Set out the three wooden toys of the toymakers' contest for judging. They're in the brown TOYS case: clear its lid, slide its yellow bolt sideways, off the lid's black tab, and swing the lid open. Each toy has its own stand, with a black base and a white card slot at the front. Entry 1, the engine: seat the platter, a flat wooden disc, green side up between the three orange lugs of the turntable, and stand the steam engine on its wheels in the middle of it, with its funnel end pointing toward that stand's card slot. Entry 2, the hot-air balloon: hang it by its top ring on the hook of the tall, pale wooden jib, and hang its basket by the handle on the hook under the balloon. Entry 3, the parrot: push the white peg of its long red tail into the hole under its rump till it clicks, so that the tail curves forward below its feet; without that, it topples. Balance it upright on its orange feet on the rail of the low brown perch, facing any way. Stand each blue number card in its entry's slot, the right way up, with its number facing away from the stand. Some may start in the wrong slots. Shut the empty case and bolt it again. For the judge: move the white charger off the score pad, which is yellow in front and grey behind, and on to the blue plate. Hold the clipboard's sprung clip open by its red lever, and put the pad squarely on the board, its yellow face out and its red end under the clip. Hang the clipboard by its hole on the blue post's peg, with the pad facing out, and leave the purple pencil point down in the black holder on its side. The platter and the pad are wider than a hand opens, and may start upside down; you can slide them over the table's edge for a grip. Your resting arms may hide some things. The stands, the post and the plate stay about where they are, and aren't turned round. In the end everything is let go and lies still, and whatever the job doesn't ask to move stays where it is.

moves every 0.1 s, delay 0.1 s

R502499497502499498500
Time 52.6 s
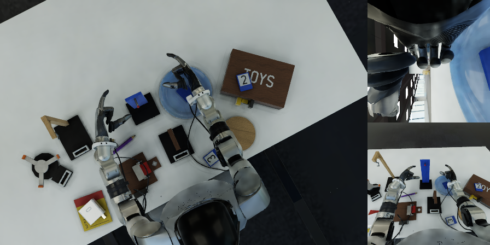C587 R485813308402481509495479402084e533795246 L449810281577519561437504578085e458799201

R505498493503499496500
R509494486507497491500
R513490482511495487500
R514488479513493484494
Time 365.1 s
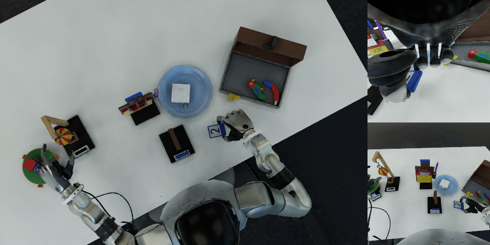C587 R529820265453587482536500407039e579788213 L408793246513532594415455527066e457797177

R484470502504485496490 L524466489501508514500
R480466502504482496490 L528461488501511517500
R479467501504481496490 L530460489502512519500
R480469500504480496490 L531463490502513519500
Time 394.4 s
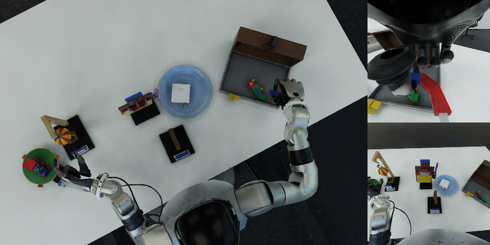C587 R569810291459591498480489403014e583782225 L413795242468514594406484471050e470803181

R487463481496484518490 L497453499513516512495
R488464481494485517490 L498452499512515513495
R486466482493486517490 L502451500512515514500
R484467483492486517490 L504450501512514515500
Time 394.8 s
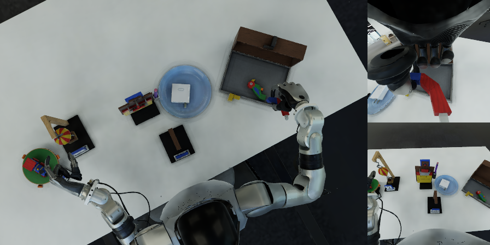C587 R564797284444581484501481402014e585778223 L412780242487497599405473487046e464801178

R481467486491486518490 L510449505512512516495
R480467488490486517490 L514449507512509517495
R477467491489487517490 L521453510512504517500
R475469493487488517490 L528455512514501518500
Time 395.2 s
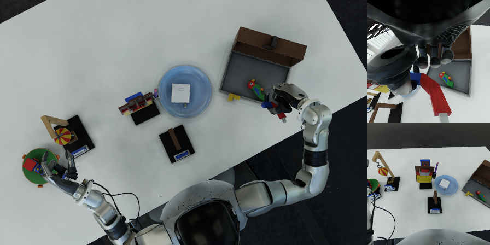C587 R558786280434567466522474406014e585775228 L416763245503483599410457496041e459799179

R472471496486489517490 L532465514515497517500
R471474498485490516490 L533473514515495515500
R479482498488493512490e499485513 L524483510511496510500
R478484500487494511490e498483513 L524488510512495508500
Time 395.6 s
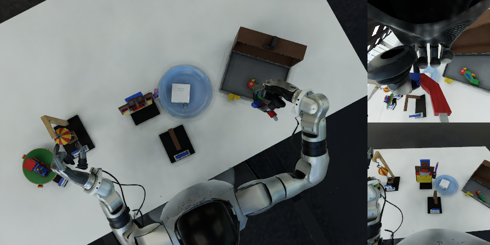C587 R548775280430551449540468414014e584771235 L427751251506468595420442486041e458800186

R473481502487494512490 L526491512514494508500e514506524
R475482504489495511490 L523494512512495507500
R474485504487495510490 L524498512511496507500
R471485506485495510490 L526500513512496507500
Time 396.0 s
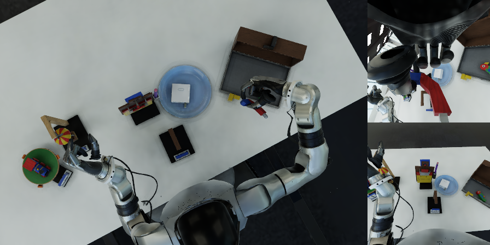C587 R539768280430537439550464421014e582766241 L436748254504455589426438473041e462802194

R472485506485496510490 L525501513512497506500
R471489507484497509490 L520501511509498504500
R468489508483497509490 L515502508507498503500
R467488508484497509490 L512502506506499502500
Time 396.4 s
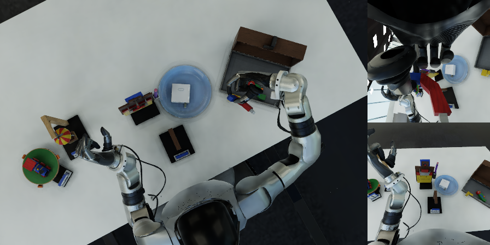C587 R529762283431521431559460429014e577764249 L443748258505445583431438462041e465802199

R467489508484498509490 L507501504504499501500
R465489509484498508490 L503500502
R463487509484498508490
R462489509484498508490
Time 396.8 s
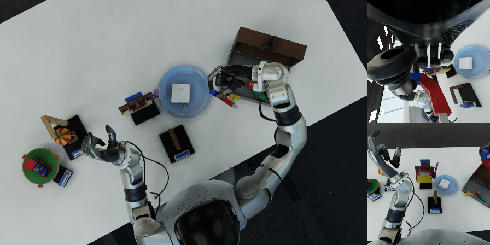C587 R516757285432502427565456438014e568764257 L446749259505442581433438459041e466802200

R462490509484499507490
R461489508485499507490
R460488507485500507490
R459489505484500507490
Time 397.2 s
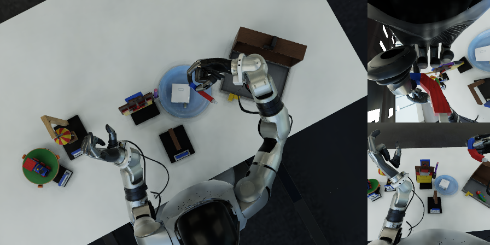C587 R503753289433485427569452446014e557763263 L446749259504441581433439459041e466802201

R459489504484500507490
R458489502485501507490
R458489501485501507490
R459488499486501507490
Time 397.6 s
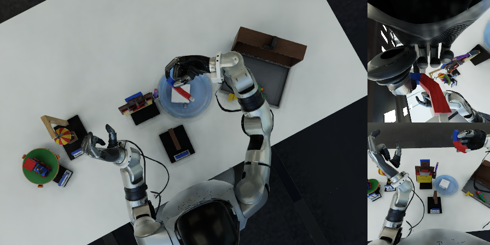C587 R487750291433466434572448454014e545763266 L446749259504441581432439459041e466802201

R459487498486502507490
R458488495485502507490
R459488493486502506490
R459488491486502506490
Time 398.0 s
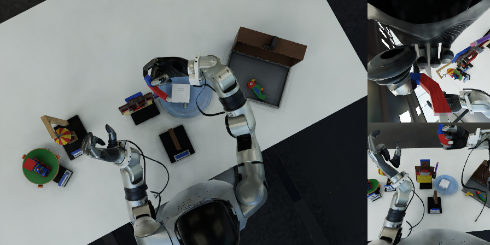C587 R475749291433452443573445459014e536764266 L446749259504441581433439459041e466802201

R458488489486503506490
R461489488487503506490
R461489485487504505490
R460488483487504505490
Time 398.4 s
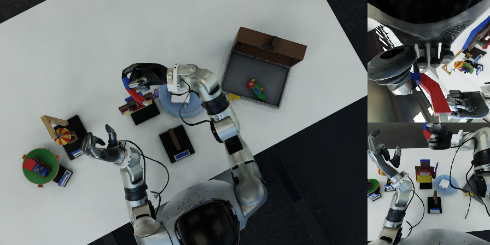C587 R460748289431440460573441464014e525766263 L446749259504441581433439459041e466802201

R463488481489503505490
R468488482491503505490
R473488483493503505490
R477489483494502504490
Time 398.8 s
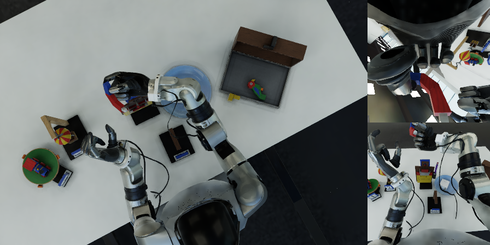C587 R449747284432432473573439468014e517768258 L446749259504441581433439459041e466802201

R481490484496501503490
R484491485497500503490
R487491486498500503490
R488491486499499503490
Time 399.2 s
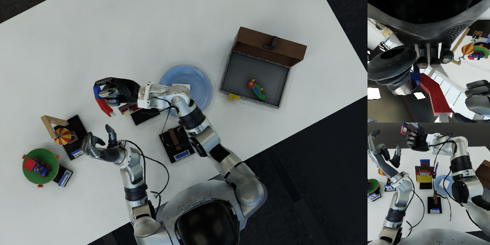C587 R445747283431430480572438469014e513769255 L446749259504441581433439459041e466802201

R488491486500499503490e495499496
R488492485500498502490
R487493483499498502490
R487494484
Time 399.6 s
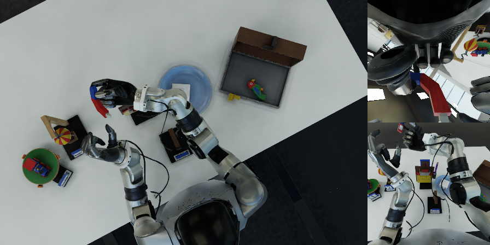C587 R443746282432428484573439469014e512770254 L446749259504441581433439459041e466802201

R490493486
R493492488501497502490
R494493487501497501490
R494493487501497501490
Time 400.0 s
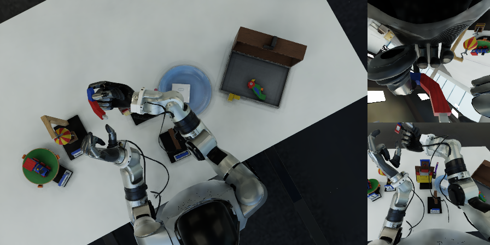C587 R441746281432428486572438469014e511770253 L446749259504441581433439459041e466802201

R494492487502496502490
R495492487502496502490
R495494489502497501490
R497496494
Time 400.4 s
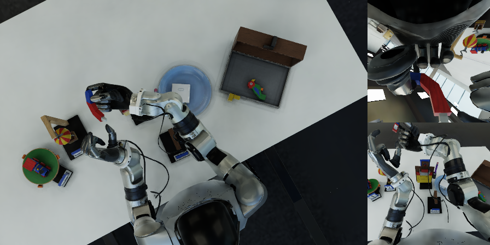C587 R440745279433427485573439470014e511770253 L446749259504441581433439459041e466802201

R499497496
R500498499
hold
hold
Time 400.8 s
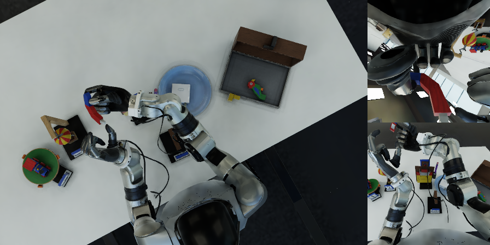C587 R440744278434427483574439470014e510770252 L446749259504441581433439459041e466802201

hold
L500498503
L501496507500501501500
L501493512
L500492516
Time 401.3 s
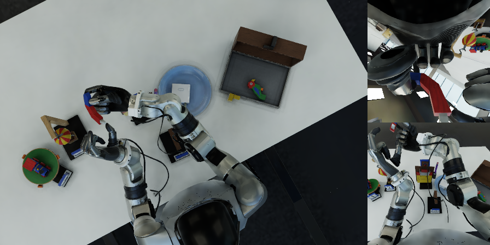C587 R440744278434427483574439470014e510770252 L446747260505440580433439459041e465801203

L500491516498500500494
L500493516498500500494
L500495512498500500492
L500497509498500500495
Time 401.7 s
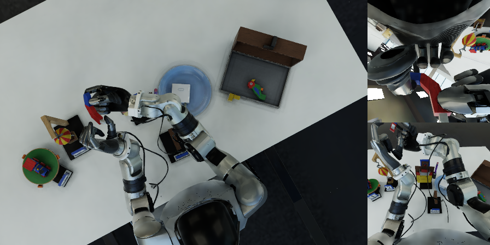C587 R440744278433427483574439470014e510770252 L446744266506440580433439459032e465799208

L500499505499500500495
L500500503
hold
hold
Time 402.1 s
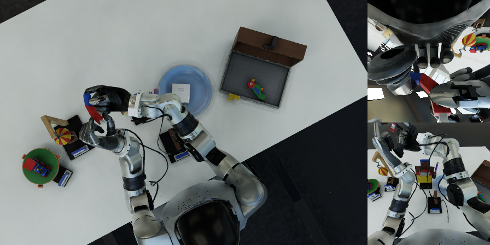C587 R440744278433427483574439470014e510770252 L446744267506441581432438460027e464799209

hold
hold
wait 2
L500500500500500500475
L500500500500500500475
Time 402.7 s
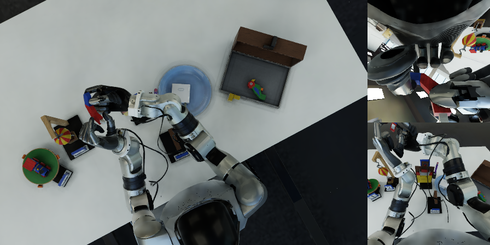C587 R440744278433427483574439470015e510770252 L446743267506441581432438460011e464799209

L500500500500500500492
L500500500500500500492
L500500500500500500492
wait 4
R500500500500500500514
R500500500500500500511
R500500500500500500508
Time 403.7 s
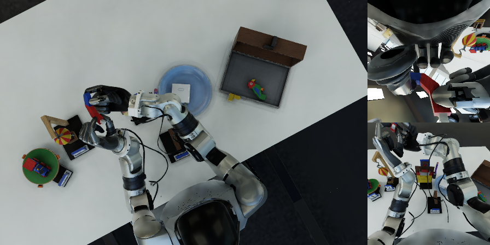C587 R440744278433427483574439470016e510770252 L446743267506441581432438460011e464799209

hold
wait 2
R500500499500499500512
R500500499500499500512
R500501499500500500507
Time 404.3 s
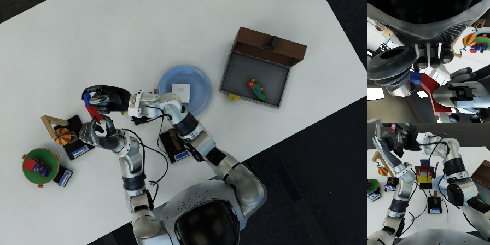C587 R440744278434427483574439470025e510770252 L446743267506441581432438460011e464799209

hold
hold
hold
hold
